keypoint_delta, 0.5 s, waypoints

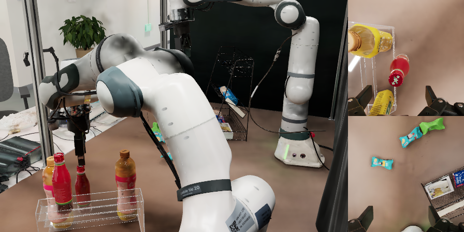R 54 321 1668, 13 99 -5, 36 0 93, 87. L -320 570 1130, 1 100 -1, -20 1 98, 87. Camera 777, 0 34 94, 100 0 0

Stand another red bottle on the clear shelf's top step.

L496509499497499505499501496
